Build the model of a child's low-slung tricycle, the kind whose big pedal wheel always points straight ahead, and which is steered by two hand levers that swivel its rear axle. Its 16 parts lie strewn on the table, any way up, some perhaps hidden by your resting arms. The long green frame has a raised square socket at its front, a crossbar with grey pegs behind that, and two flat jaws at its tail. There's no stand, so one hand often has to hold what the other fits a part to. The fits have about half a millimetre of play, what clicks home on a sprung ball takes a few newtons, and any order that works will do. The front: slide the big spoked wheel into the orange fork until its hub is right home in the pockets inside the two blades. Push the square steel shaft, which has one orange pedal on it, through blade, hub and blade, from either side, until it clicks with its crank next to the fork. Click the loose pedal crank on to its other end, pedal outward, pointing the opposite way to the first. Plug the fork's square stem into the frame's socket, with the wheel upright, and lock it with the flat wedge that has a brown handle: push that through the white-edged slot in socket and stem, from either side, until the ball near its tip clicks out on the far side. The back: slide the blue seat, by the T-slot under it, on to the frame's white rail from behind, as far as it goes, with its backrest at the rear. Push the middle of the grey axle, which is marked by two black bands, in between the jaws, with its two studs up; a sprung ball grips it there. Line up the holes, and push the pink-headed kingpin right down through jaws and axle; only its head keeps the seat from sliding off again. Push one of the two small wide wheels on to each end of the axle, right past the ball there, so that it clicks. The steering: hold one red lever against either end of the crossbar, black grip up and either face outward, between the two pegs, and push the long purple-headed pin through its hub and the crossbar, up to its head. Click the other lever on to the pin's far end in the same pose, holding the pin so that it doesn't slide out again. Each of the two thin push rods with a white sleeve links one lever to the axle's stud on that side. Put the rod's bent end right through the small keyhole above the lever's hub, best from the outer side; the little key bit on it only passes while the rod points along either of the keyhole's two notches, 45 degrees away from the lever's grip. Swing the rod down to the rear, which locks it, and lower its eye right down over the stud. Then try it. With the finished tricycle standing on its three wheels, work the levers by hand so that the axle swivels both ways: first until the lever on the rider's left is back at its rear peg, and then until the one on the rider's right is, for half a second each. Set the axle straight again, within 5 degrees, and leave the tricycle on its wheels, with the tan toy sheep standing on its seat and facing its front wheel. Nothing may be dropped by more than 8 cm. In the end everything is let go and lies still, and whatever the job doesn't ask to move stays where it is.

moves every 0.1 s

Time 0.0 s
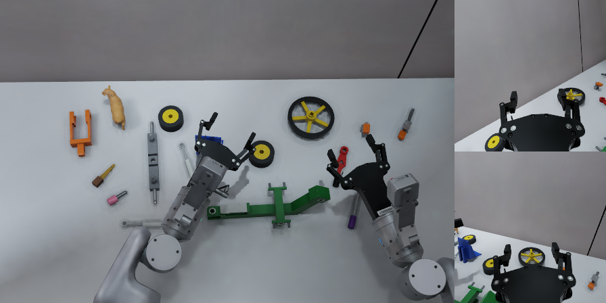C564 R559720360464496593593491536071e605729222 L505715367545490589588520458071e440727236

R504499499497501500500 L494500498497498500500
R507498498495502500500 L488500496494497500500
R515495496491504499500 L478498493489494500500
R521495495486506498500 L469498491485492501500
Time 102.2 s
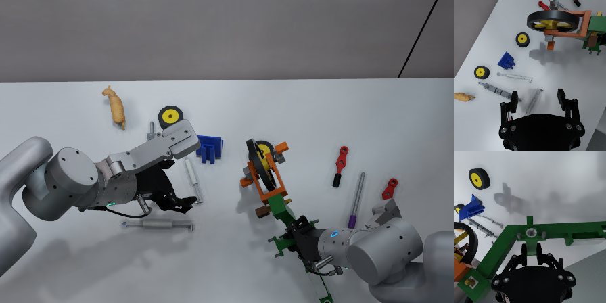C564 R530730318465588532542545421016e616629274 L482707335550579536552506415068e399649250

R502499501 L483519516509486493500
R502499501 L486521515509486493500
L490523514508485492500
L492525513508486492500
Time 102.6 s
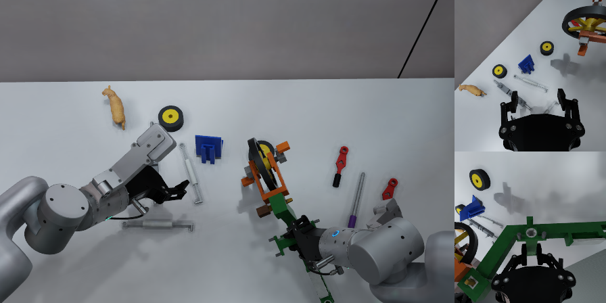C564 R531730318465588532542545421016e617629274 L476714344548563561572512431068e396656244

L495527513508486493500
L497529513507486493500
L503531512507487493500
L506532513508487493500
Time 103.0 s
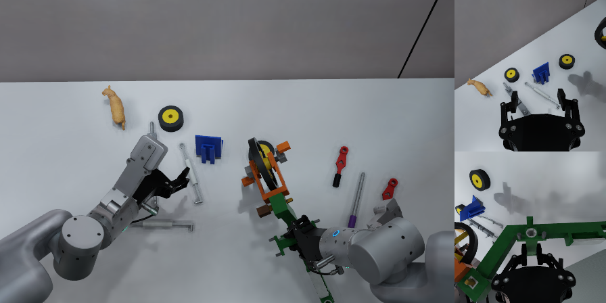C564 R531730318465588532542545421016e617629274 L475722352539547579586512450068e398661248

L510535513508487493500
L513536512507487494500
L518537511507488494500
L521536512507488494500
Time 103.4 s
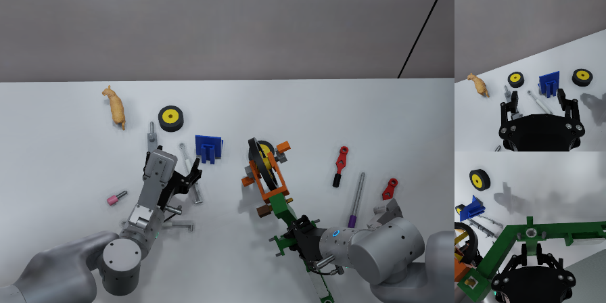C564 R531730318465588532541545421016e617629274 L478732360525531592595508471068e405670261

L516527506503493496500
L518522503503496497500e519526515
L513517508505494497500e521527514
L517521504503495497500
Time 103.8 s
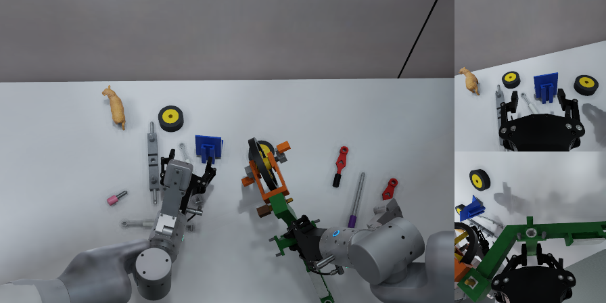C564 R531730318465588532541545421016e617629274 L484740363518524595598504480068e414680269

L514516504502495498500
L512513503502496498500
L508508502
L506508501500499499500
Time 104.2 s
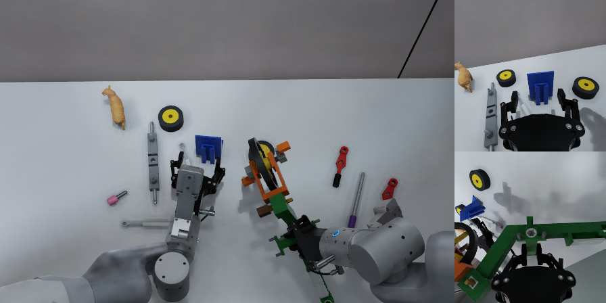C564 R531730318465588532541545421016e617629274 L488744364514521597599502485068e420685272

L505505502501498499500
L506506502501498499500
L506507501501498499500
L506507502501498499500
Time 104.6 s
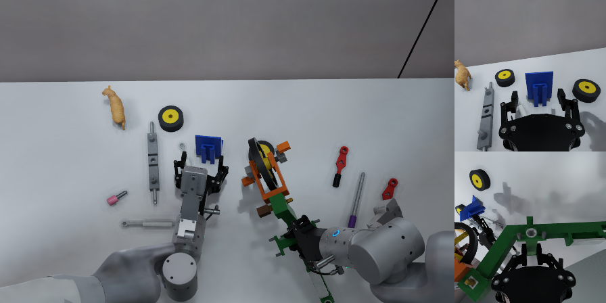C564 R531730318465588532541545421016e617629274 L489746366511518598599501488068e423688274

L506506501501499500500
L504504500
L502502500
hold
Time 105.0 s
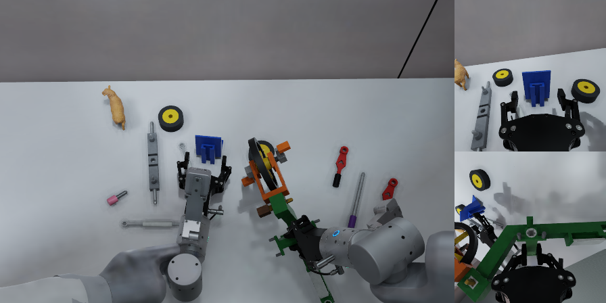C564 R531730318465588532541545421016e617629274 L490747366511518598599501489068e425689274

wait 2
L501502505
L501503511
L502504517499499500500
L503505521
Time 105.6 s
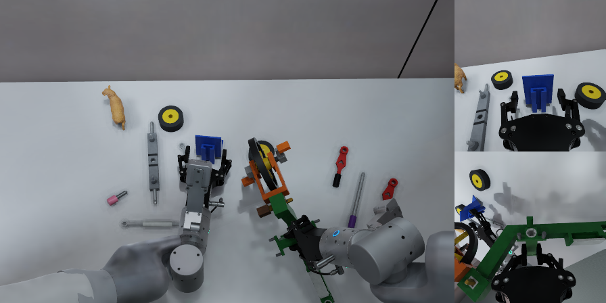C564 R531730318465588532541545421016e617629274 L490748370510518598599501490068e427690275

L504503518
L502503514
L502503509
L501502506
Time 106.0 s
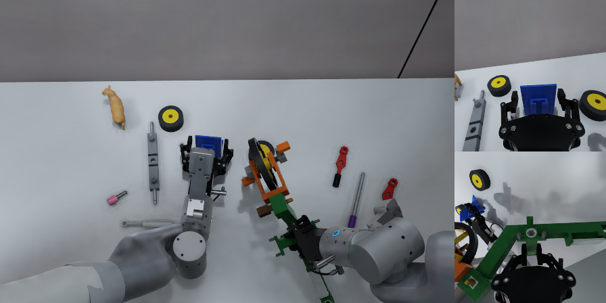C564 R531730318465588532541545421016e617629274 L491749377510518598600500490068e431691277

L501502503500500500475
L500501501500500500475
L501501499499500500484
L501501499499500500491
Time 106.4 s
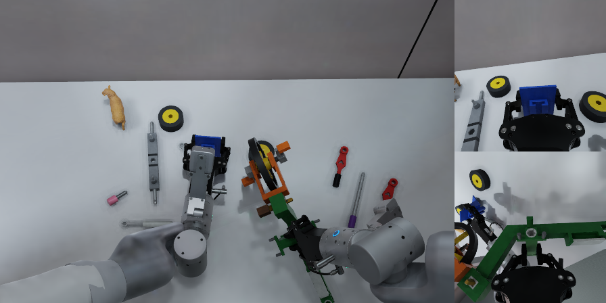C564 R531730318465588532541545421016e617629274 L492749377510518598600500490054e431691277

L500501499500500500491
L500501500500500500490
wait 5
L500496500
L500492500
L499484500
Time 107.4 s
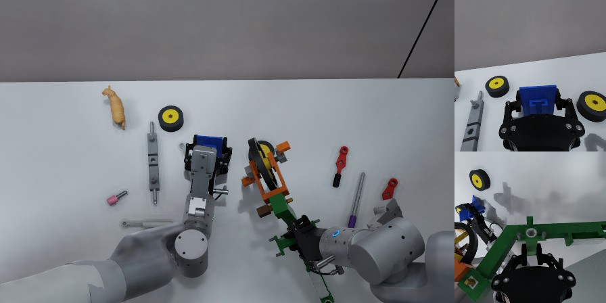C564 R531730318465588532541545421016e617629274 L492747377510519598599500490054e430690277

L498477501
L498478502
L498483502e492497497
L498491501e495500497
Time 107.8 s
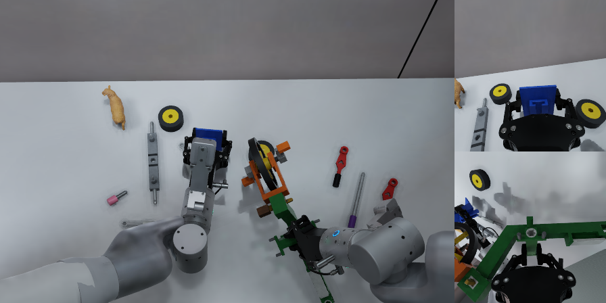C564 R531730318465588532542545421016e617629274 L492741377510519598599500490054e428687277

L498497500
hold
hold
L498499500
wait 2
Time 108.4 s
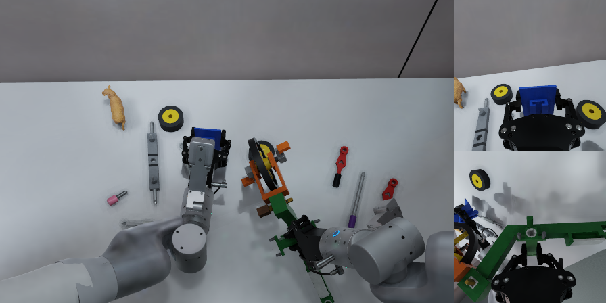C564 R531730318465588532542545421016e617629274 L492740377510519598600500490054e427687277

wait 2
L496497500497501502490
L492494500494502503490
L483487502490503506490
L477483502486504508490
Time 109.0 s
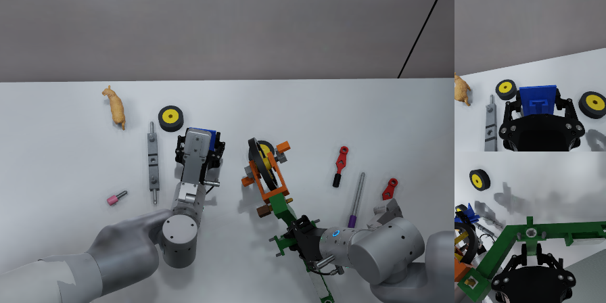C564 R531730318465588532542545421016e617629274 L488740376512533594599506485054e422681275

L473478502486504508490
L473479500486505508490
L473483496486505509490
L473485495486504509490
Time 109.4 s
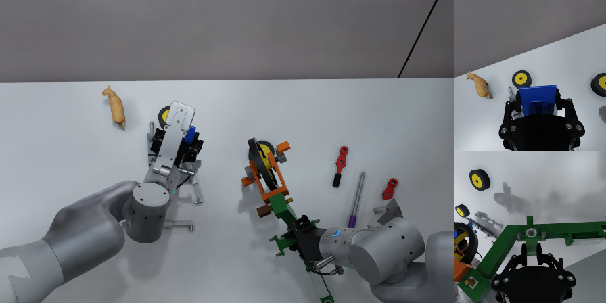C564 R531730318465588532542545421016e617629274 L477735374513555582596514476054e413669271

L475488492486505509490
L474489491486505509490
L473491490485504509490
L473492490485504509490e496488496
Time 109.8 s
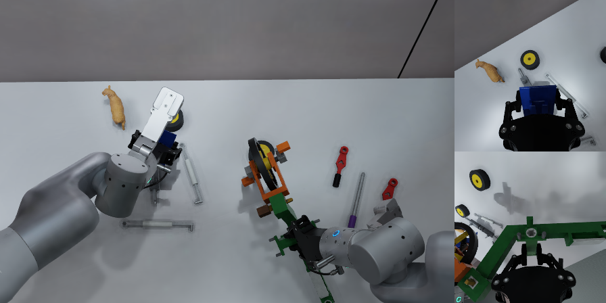C564 R531730318465588532542545421016e617629274 L467733368510575566591520464054e410661268

L474494488485504509490e498490497
L474496486485504508490
L475497485485505508490
L474499485485505509490
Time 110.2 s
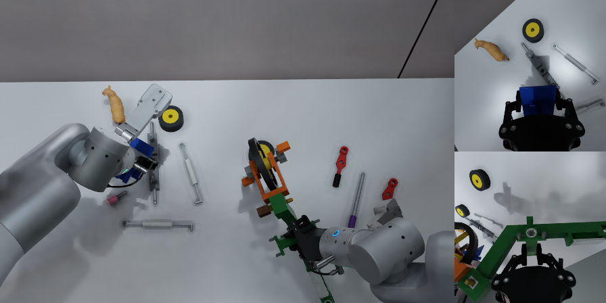C564 R531730318465588532542545421016e617629274 L456734361503589545585521452054e410656268

L475501483485504510490
L476502481485504510490
L477504479485505509490e512475508
L476504479485505509490e515471509
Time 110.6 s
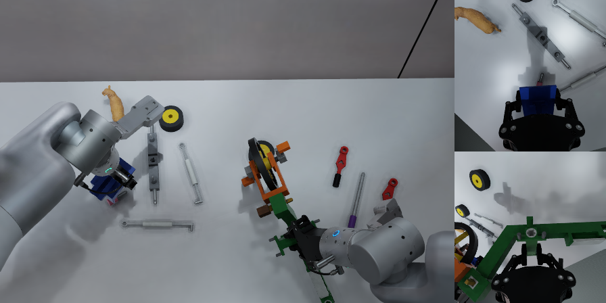C564 R531730318465588532542545421016e617629274 L446737351494597523579519442054e413649270

L473503479485505511490
L475504478485505510490
L485503486491503506490
L484504486492503506490
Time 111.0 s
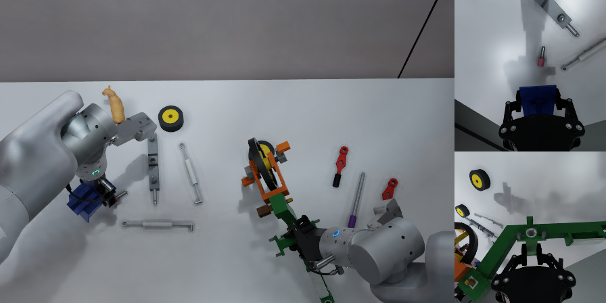C564 R531730318465588532542545421016e617629274 L437739343484599506573516434054e418642273

L481508478487504508490e516487509
L485506484490503507490e514491508
L485505485491503507490
L482509478488504507490
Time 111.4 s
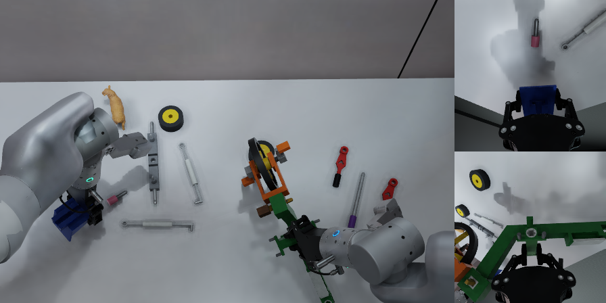C564 R531730318465588532542545421016e617629274 L431742334475596491568511428054e423640276

L484508481491503506490
L484509481491503506490e502506504
L483512476489504507490e502510505
L486515474489502506490
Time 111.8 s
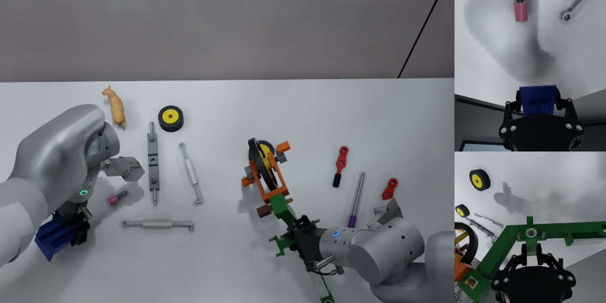C564 R531730318465588532542545421016e617629274 L423746325465591479564506423054e426641278

L485515474489502506490
L486515476490503506490
L488515478492502505490
L493510484494501503490
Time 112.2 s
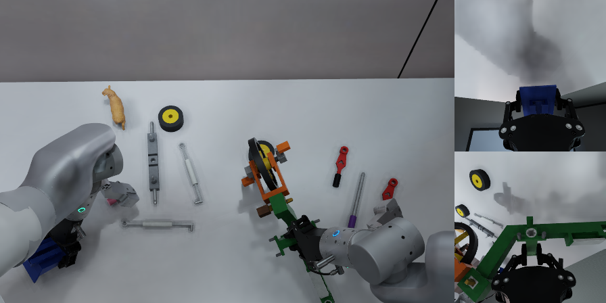C564 R531730318465588532542545421016e617629274 L418752316458585469560501420054e426645280

L495511489496501502490
L496512493497501501490
L497512494
L498510496498500501490e497512500
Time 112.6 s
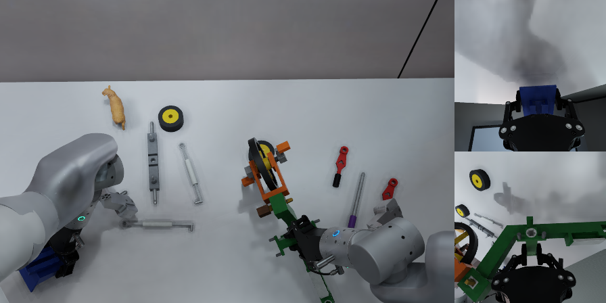C564 R531730318465588532542545421016e617629274 L416756313456583467559499419054e426648281

L499506497e496510500
L501507497
L500507499
L500507500
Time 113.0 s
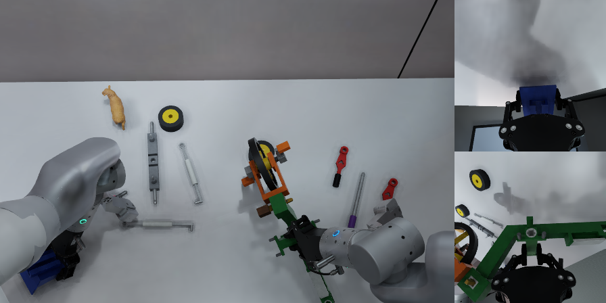C564 R531730318465588532542545421016e617629274 L416759313455583466559498419054e425652281

L500506500
L501505500
L501504500
L501502500
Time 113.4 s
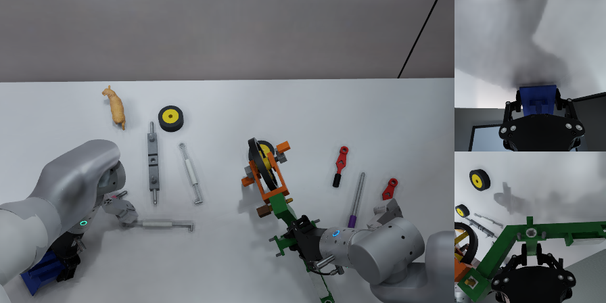C564 R531730318465588532542545421016e617629274 L416761313455583466559498419054e425653281

hold
hold
hold
L501500500500500500514
L500500500500500500512
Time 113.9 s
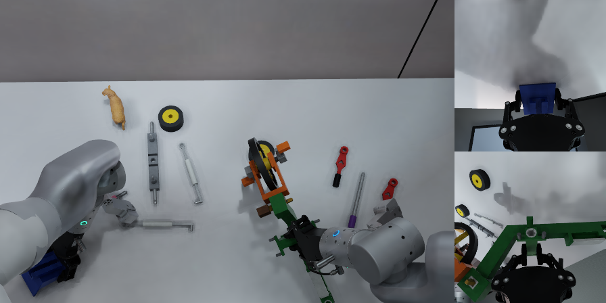C564 R531730318465588532542545421016e617629274 L416761313456583466559498419060e425653281

L500500500500500500508
hold
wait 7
L503496502
L505492504
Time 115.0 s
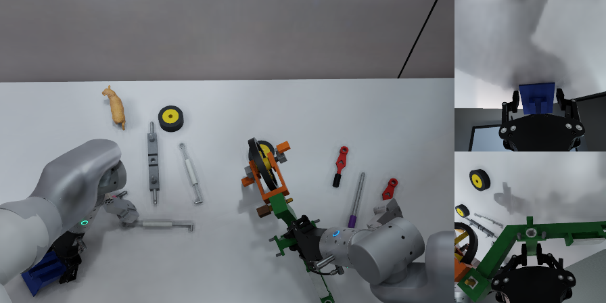C564 R531730318465588532542545421016e617629274 L417760313456583465559498419065e426652281

L509484507
L511479509
L509477509503500498505
L506477507504500496505
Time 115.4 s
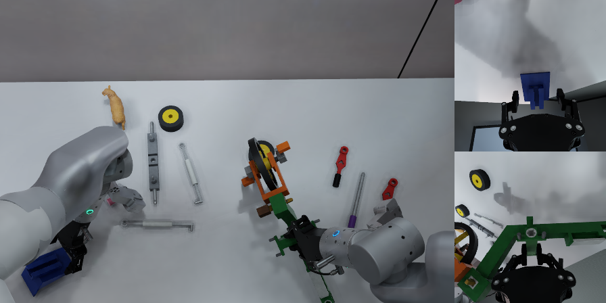C564 R531730318465588532542545421016e617629274 L421752316457584467559499419067e426647280

L499479501507500491500
L494481497510500487500
L490485493511499484500
L491487493512499484500
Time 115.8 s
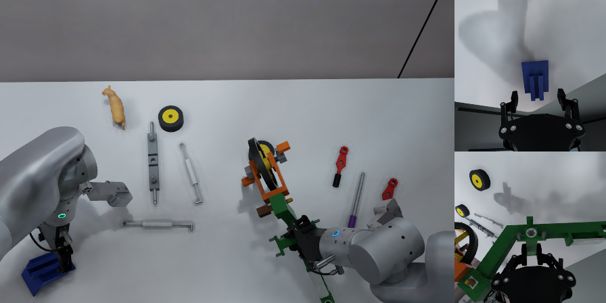C564 R531730318465588532542545421016e617629274 L419746314473594479558499419069e412643266

L491490493512498484500e456512446
L492491493511499484500e461520445
L492494492511499483500
L492495493512498484500
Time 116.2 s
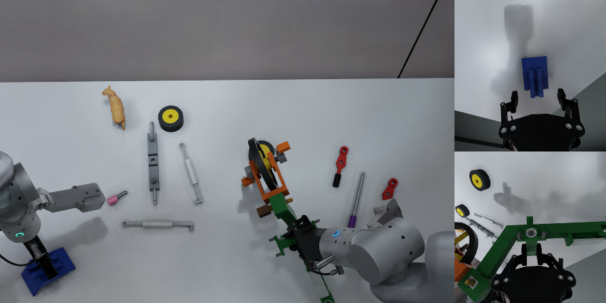C564 R531730318465588532542545421016e617629274 L415743312495600495558499419069e398650245

L491497493512498484500
L491498493511499484500
L490499493511499484500
L491501493512498484500
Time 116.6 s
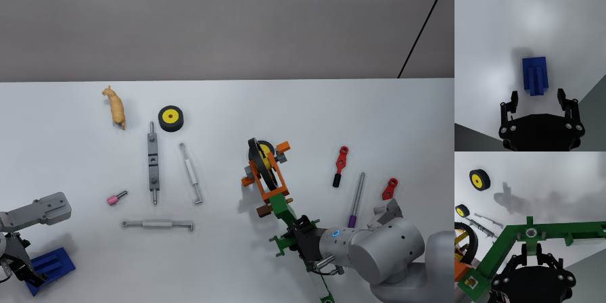C564 R531730318465588532542545421016e617629274 L412742310517598511558499418069e393660226

L490503493511498485500
L490504493511498485500
L489505493511498484500e502508473
L489507492511498484500e502501478
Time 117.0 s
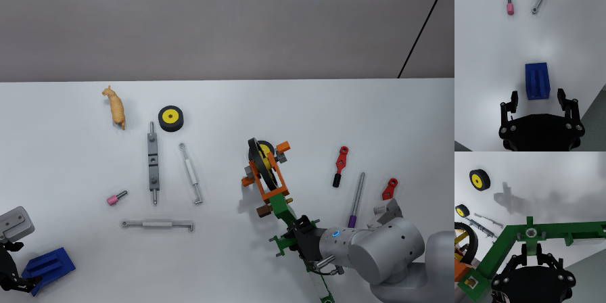C564 R531730318465588532542545421016e617629274 L409742309539587529558501418069e393668213

L486516486508499486500
L487516487508499486500
L490511492504498492500
L493510494503498495500
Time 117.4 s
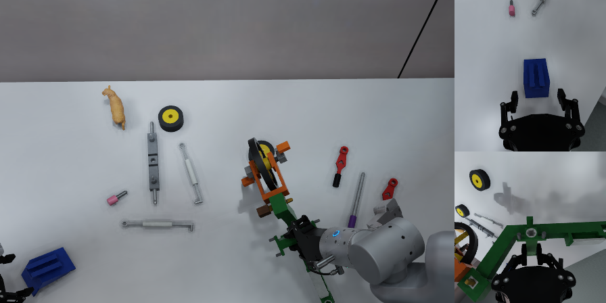C564 R531730318465588532542545421016e617629274 L406747305552577538559500419069e393668210

L496508496505500494500
L494509495504500494500e498490508
L495508496503500495500e497487511
L497510493501501497500
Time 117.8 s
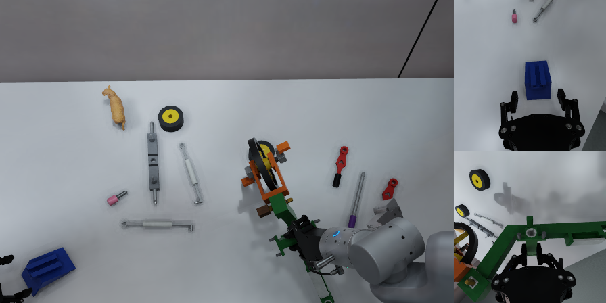C564 R531730318465588532542545421016e617629274 L404749305558569543559501419069e393665212

L496510493501500497500
L496508496502500496500
L497507497502500496500
L498505497
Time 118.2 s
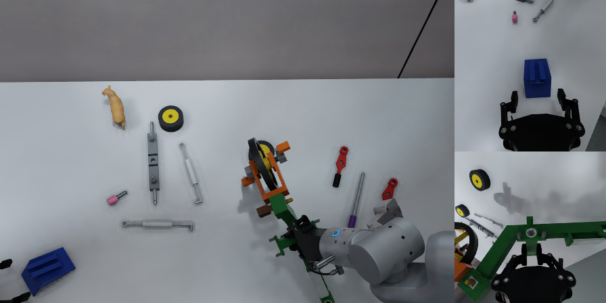C564 R531730318465588532542545421016e617629274 L403751304562564546559500419069e393664215

L499503497
hold
Le500496503
Le500496503
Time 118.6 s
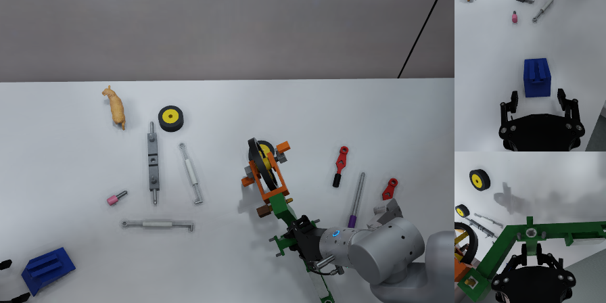C564 R531730318465588532542545421016e617629274 L403751303562564545559500419069e392664216

L500503498
hold
hold
L504503503
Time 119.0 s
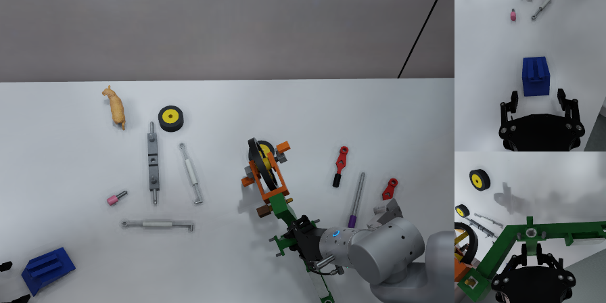C564 R531730318465588532542545421016e617629274 L403752303562564545559500419069e392663216

L508507505
L513513507
L516516508
L515514506
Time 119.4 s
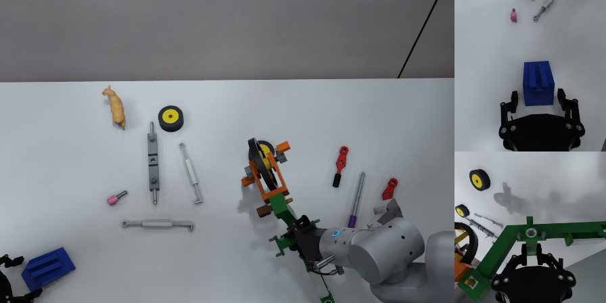C564 R531730318465588532542545421016e617629274 L407756307561564546559501419069e392663222

L512511504
L508508503
L506506502
L503503501499500500474
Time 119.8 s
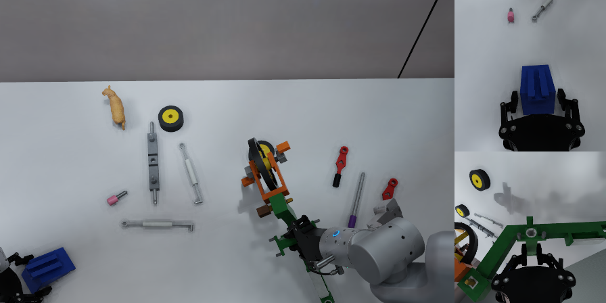C564 R531730318465588532542545421016e617629274 L410759308562564545559500419064e392663225

L501502500500499500474
L501501500500499500484
L501500499500500500491
L500500498500500500491
